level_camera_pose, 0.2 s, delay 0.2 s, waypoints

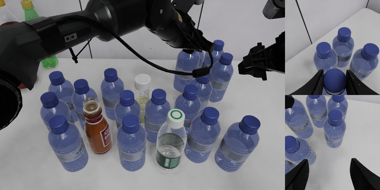R 236 235 328, -12 75 65, 99 1 17, 52. L 125 250 446, 55 61 57, 71 1 -70, 29. Camera 440, 0 70 72, 100 -1 0
R559559332488575565599501517052 L531562362555561557571501430029

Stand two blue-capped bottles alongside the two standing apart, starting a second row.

R558557326488575565598500518053 L540567361558561555569501427010
